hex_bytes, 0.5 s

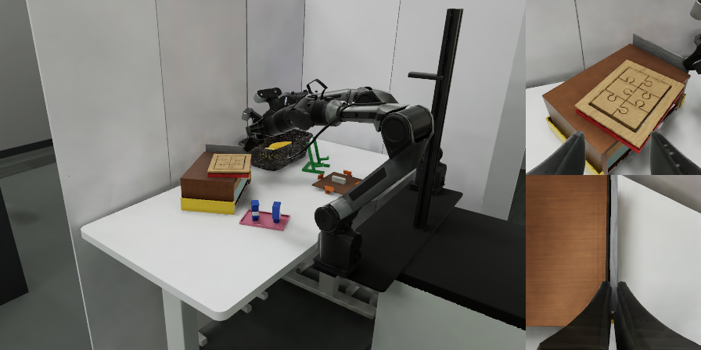R -52 503 1456, -61 79 10, 17 1 99, 4. L -12 345 1142, -51 42 75, 83 0 57, 37. Camera 636, 0 38 92, 100 -1 0

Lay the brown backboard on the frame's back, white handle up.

83D8106E07FA803802C28842A38A185F96CD986430
